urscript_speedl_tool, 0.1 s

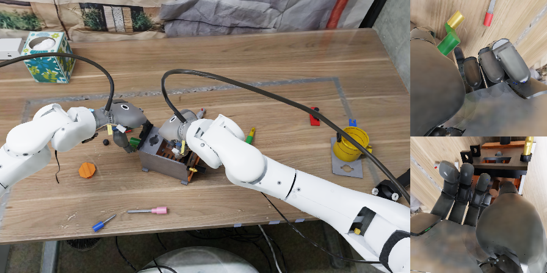R -79 781 468, -33 94 -11, -40 -3 92, 24, tips -73 146 234, -74 180 231, -92 134 186, -105 129 162, -107 127 139. L -194 812 510, -18 98 3, 36 3 93, 38, tips -74 136 220, -72 187 220, -36 153 135, -15 153 131, 1 157 123. Camera 876, 0 84 55, 100 0 0

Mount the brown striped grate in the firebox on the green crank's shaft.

speedl(in_tool([0.028, -0.003, -0.117, 0.00, 0.00, 0.00]), a=5) # right
rq_move(181) # right
set_thumb([0.000, 0.000, 0.000]) # right
set_index([0.000, 0.000, 0.000]) # right
set_middle([0.000, 0.000, 0.000]) # right
set_ring([0.000, 0.000, 0.000]) # right
set_little([0.000, 0.000, 0.000]) # right
speedl(in_tool([0.088, -0.001, -0.080, 0.00, 0.00, 0.00]), a=5) # left
rq_move(148) # left
set_thumb([0.000, 0.000, 0.000]) # left
set_index([0.000, 0.000, 0.000]) # left
set_middle([0.000, 0.000, 0.000]) # left
set_ring([0.000, 0.000, 0.000]) # left
set_little([0.000, 0.000, 0.000]) # left
